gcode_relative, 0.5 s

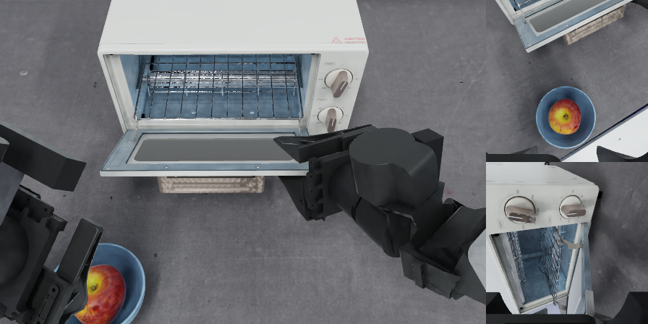R 322 -49 125, 86 30 -41, -40 -10 -91, 47. L 154 205 149, 44 -28 -86, -53 -85 1, 73. Camera -26 17 594, 59 -3 -81, -4 -100 0

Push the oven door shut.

T1 G91 G1 X43.2 Y-3.3 Z19.2 A0.8 B18.8 C-0.1 S54.2
T2 G91 G1 X0.0 Y0.0 Z0.0 A0.0 B0.0 C0.0 S74.0
